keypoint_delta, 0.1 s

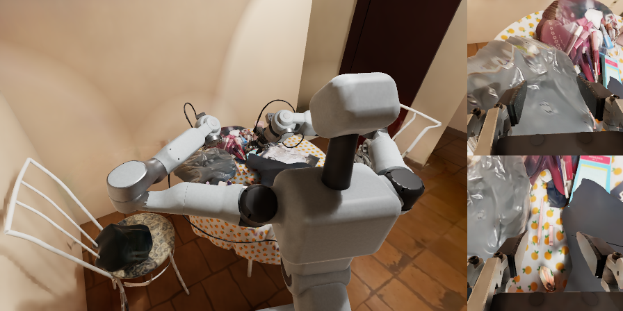R 83 694 974, -35 84 42, 92 21 34, 59. L -103 655 983, -1 74 67, 92 -25 29, 59. Camera 821, 0 59 81, 100 1 0

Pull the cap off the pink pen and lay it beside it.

R503493498493497500501500504 L500500500504499501496501499
